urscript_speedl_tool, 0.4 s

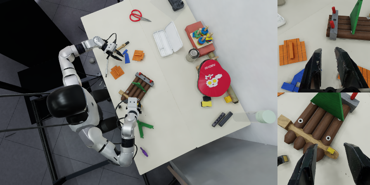R -17 920 108, 13 75 65, 99 -12 -5, 39. L -111 923 398, 81 39 -44, -48 0 -88, 20. Camera 1040, 0 98 19, 100 0 0

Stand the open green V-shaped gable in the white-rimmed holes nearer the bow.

speedl(in_tool([-0.119, 0.010, -0.040, 0.39, -0.30, -0.50]), a=5) # right
rq_move(131) # right
speedl(in_tool([-0.001, 0.001, 0.000, 0.01, -0.01, 0.00]), a=5) # left
rq_move(189) # left
